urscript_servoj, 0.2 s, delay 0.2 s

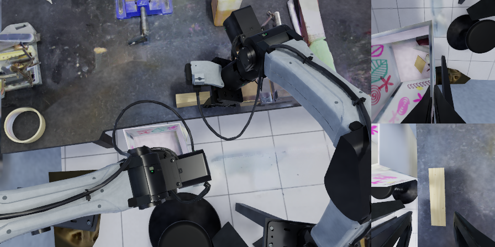R joints 30 120 90 -54 -32 -70, 319 -27 71, -18 50 -85, 97 22 -8, 55. L joints -68 93 58 -53 -5 8, 118 56 60, 10 0 -100, -97 -24 -9, 4. Camera 107 -1 704, 21 2 -98, 12 -99 0
servoj([0.5212, 2.0922, 1.5641, -0.9342, -0.5511, -1.2240]) # right
rq_move(112) # right
servoj([-1.1857, 1.6264, 1.0158, -0.9202, -0.0889, 0.1452]) # left
rq_move(245) # left

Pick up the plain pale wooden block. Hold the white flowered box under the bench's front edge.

servoj([0.5131, 2.0572, 1.5919, -0.9356, -0.5816, -1.2498]) # right
rq_move(111) # right
servoj([-1.1065, 1.4847, 1.1201, -1.1231, -0.0153, 0.2279]) # left
rq_move(251) # left
